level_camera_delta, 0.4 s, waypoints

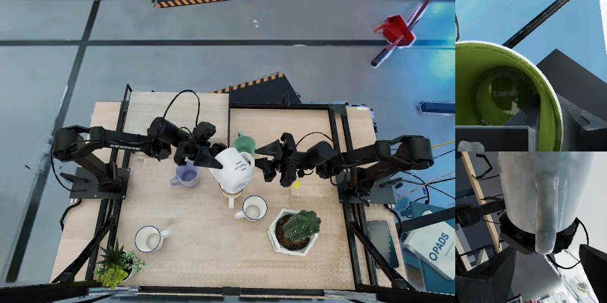R 85 747 307, -96 -27 -4, 25 -93 25, 50. L -17 677 251, 74 -29 -61, -57 -76 -33, 9. Camera 1037, 0 92 40, 100 0 0

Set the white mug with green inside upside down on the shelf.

R469489500500501501495 L500500500500500500491
